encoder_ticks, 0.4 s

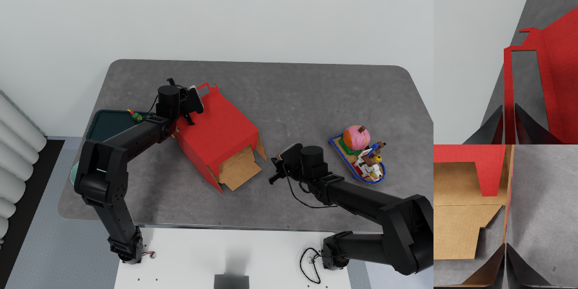R joints 20 75 24 15 -15 -10, 305 -146 63, 63 51 -59, 61 -79 -3, 0. L joints -17 100 64 15 0 62, 506 155 178, 89 -26 -38, -45 -35 -82, 9. Camera -137 34 872, 53 2 -85, 3 -100 -1
2279,2898,2318,2216,1881,1939,0,1854,3180,2777,2218,2052,2756,9

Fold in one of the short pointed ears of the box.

2266,3023,2345,2352,1880,1931,0,1854,3180,2777,2218,2052,2756,0
